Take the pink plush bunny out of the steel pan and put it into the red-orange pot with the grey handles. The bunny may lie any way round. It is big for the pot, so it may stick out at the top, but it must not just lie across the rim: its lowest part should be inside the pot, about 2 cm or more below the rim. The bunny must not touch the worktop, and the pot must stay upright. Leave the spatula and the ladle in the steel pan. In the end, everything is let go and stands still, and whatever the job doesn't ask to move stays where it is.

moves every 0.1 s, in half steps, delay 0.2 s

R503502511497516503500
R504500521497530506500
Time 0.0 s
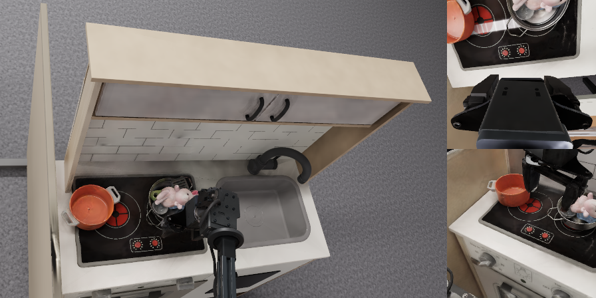C553 R558692320488599496401488491056

R504502527496536507500
R508502528496538507500
R508502528496538507500
R508502528497538508500
R507502530497538508500
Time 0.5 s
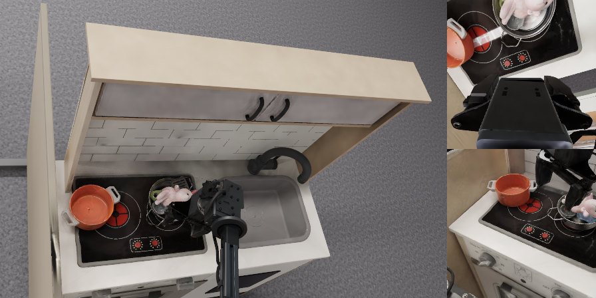C553 R558694326482598495404483522056

R507502530497538506500
R507504530497536506500
R508502531499538507500
R507504530497538508500
R508504528496538507500
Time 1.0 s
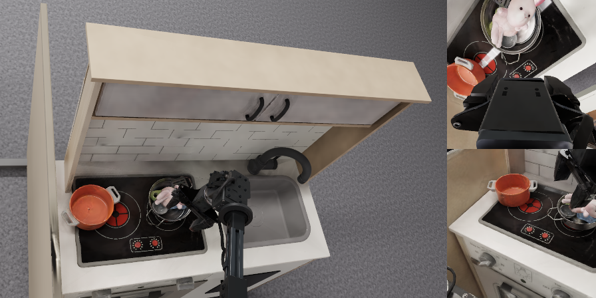C553 R559695332474597497419480555056

R508506528497538506500
R507506530499538507500
R507508530499538507500
R508508528497538506500
R507508527497536506500
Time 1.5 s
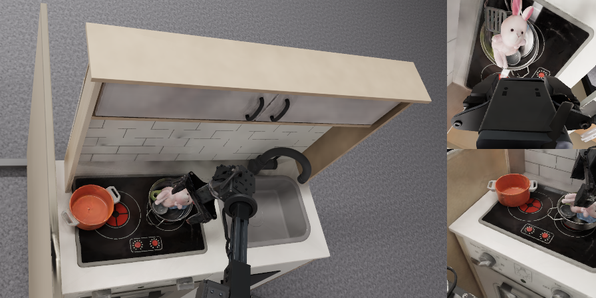C553 R560698339468595502444480580056

R507510527499536507500
R506504517500522506500
R506504514500520503500
R503506517500524503500
R503508517500524503500
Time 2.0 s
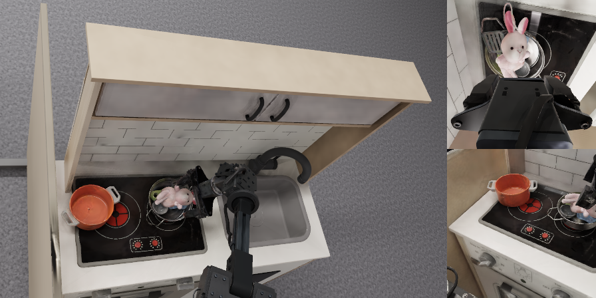C553 R560701344464593506469482593056

R504502510500514503500
R504502507501512501500
R504506510500518503500
R503508509499522504500
R503508509500520503500
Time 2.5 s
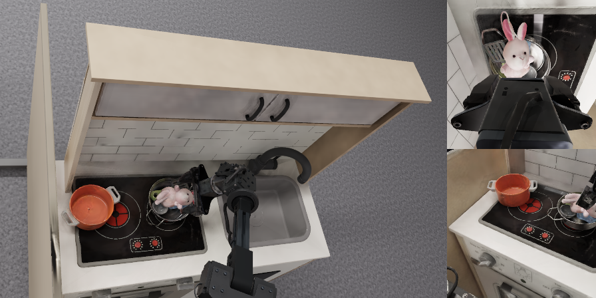C553 R560703347463592510484483597056

R501504504501510501500
hold
hold
R501496501
R503496500
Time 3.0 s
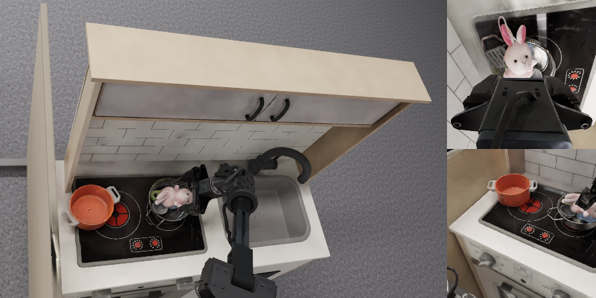C553 R561704348462592512493484598056

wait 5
R504520510
R510542516
R508544511
R504536507
R500520503
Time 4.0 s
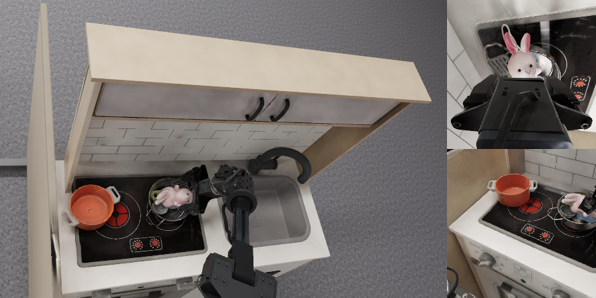C553 R562710350463592514494483598056

R499514501
R499508499500498500460
R499504499500498500460
R499504499497500500460
R499504501497500500473
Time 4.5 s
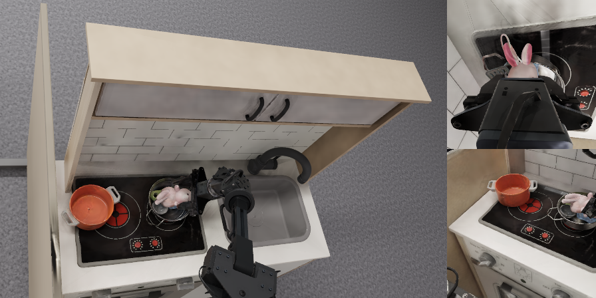C553 R562712350463592514494483598027

R499502501500498500473
R499502499500498500473
R497484500
R497464500
R489440497
R482424496
R492444500
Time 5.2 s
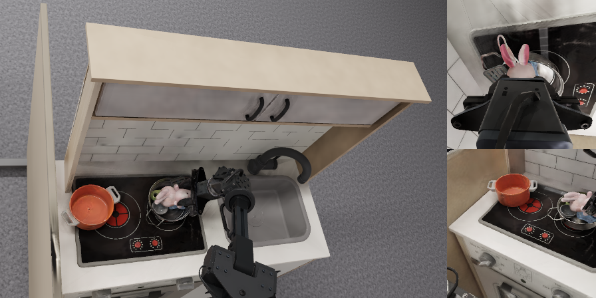C553 R562709350461591512496486599027

R496474501
R499492499
R497494497
R497494497
R499494499
R499494499
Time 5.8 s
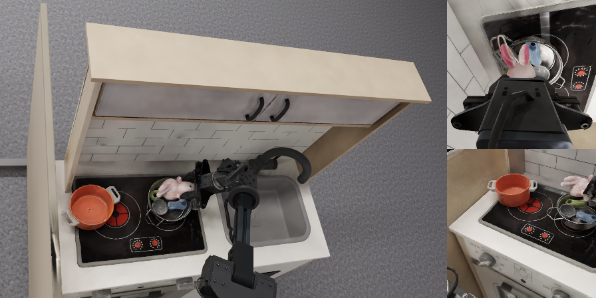C553 R561703350462591514496483599027

R497494500
hold
hold
hold
hold
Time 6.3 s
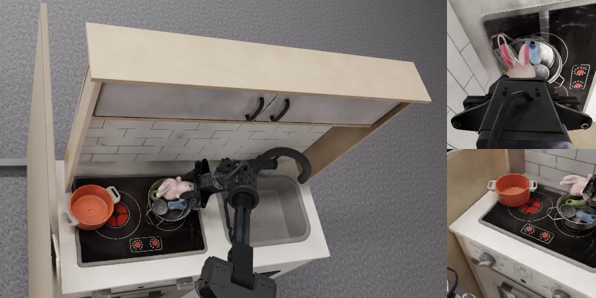C553 R560702350462591514495483598027

R473490493502500487490
R448480484504498473490
R449478488507494479490
R445488487507494479490
R442494484506498472490
R446494485506494480490
R444498485507492479490
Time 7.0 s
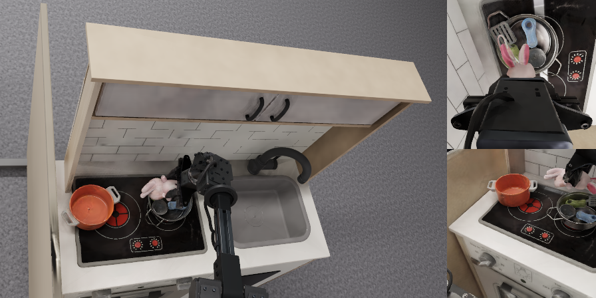C553 R548698346484598515491484598027

R442502484509498472490
R448502487506494480490
R444510485506492480490
R442518484507496473490
R448520484502494479490
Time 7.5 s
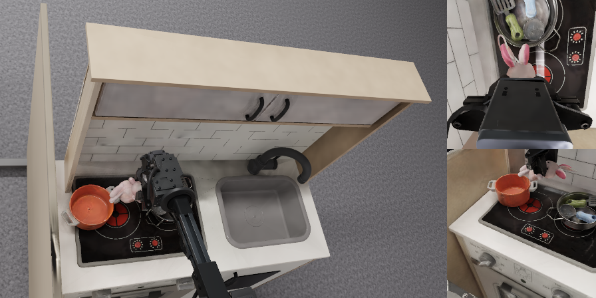C553 R536698343504598521486480597027

R455528485500492480490
R466540488500498477490
R465538487500496480490
R472530488499494484490
R485528493497498489490
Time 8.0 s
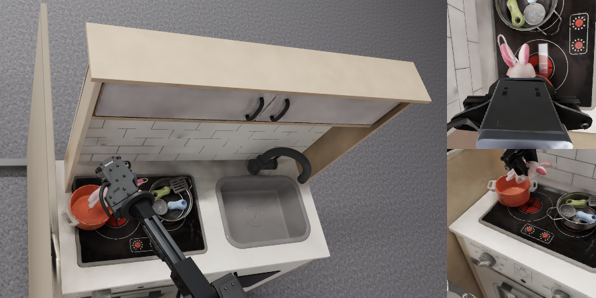C553 R524703340521594527479478595027

R490528496499500493490
R492528497
R494526497499498496490
R496524496
R494524497499498496490
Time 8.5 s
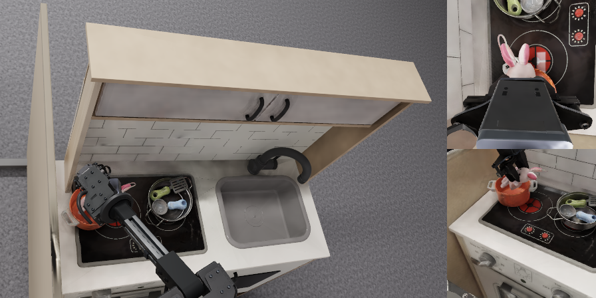C553 R522707339526593527478479595027

R493526496
R494524497
R499516499
R501514499
R499510499
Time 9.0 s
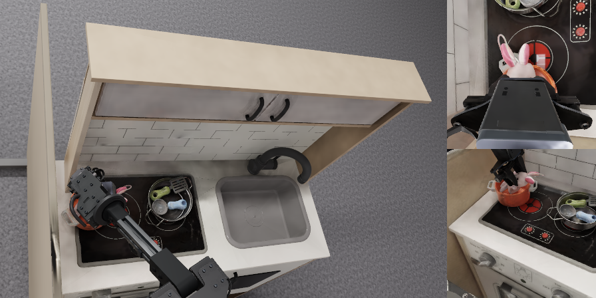C553 R520710338528592527477479595027

R500510500
R501510499
R499510499
R501508499
R500506500
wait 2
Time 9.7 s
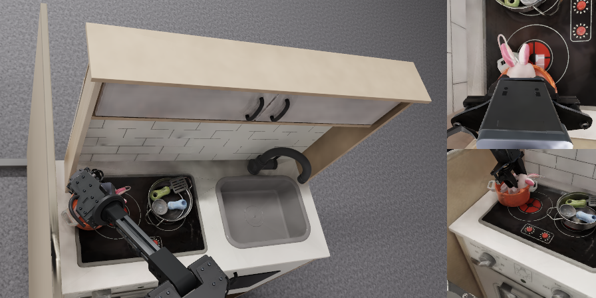C553 R520711338528592527477480595027

hold
hold
R500500500499500499520
R500500500500500497520
R500500500499500499516
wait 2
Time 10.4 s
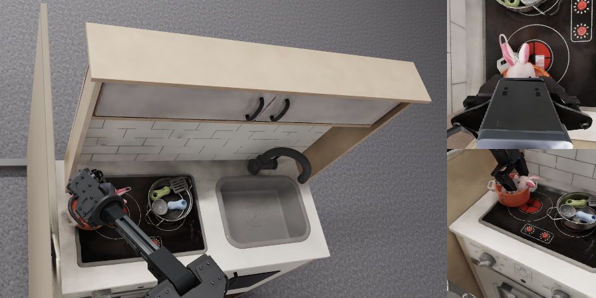C553 R520711338528592527476480595046

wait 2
R501476496497498511510
R506450492496496524510
R516424482495496532505
R533402476495496538500
R527434485497500523500
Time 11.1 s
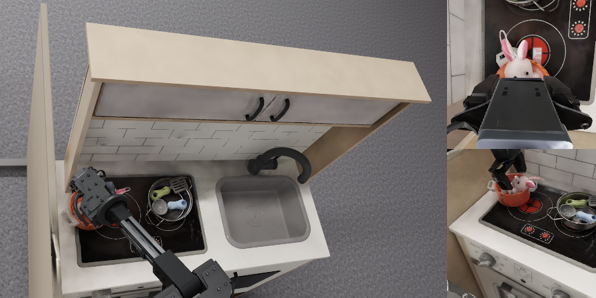C553 R520705336515596523473481595055

R514472497501504507500
R504494499
R503498497
R503498497
R503498497
R501498499
hold
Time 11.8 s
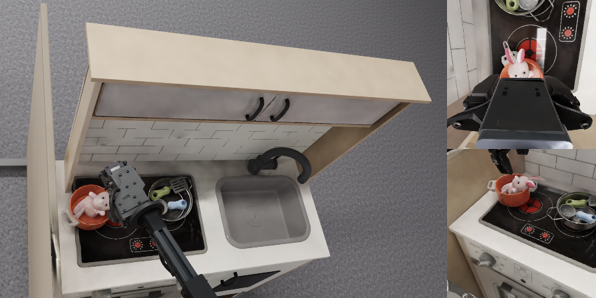C553 R523696334505597523475479594055

hold
hold
hold
hold
hold
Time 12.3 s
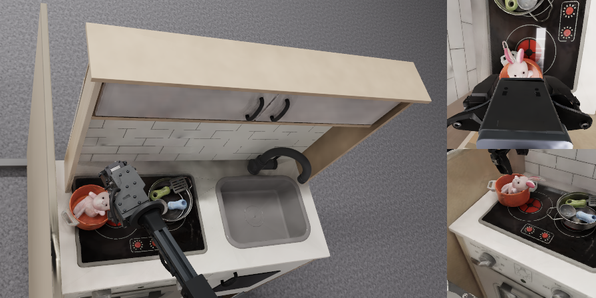C553 R523696334505597523475479595055

hold
hold
hold
hold
hold
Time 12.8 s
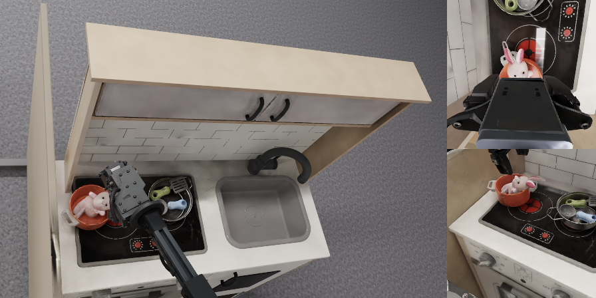C553 R523696334505597523475479595055

hold
hold
hold
hold
hold
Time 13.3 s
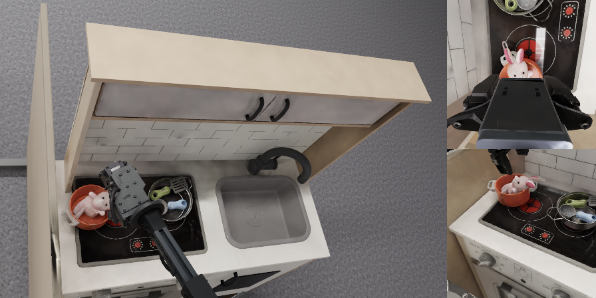C553 R523696334505597523475479595055

done
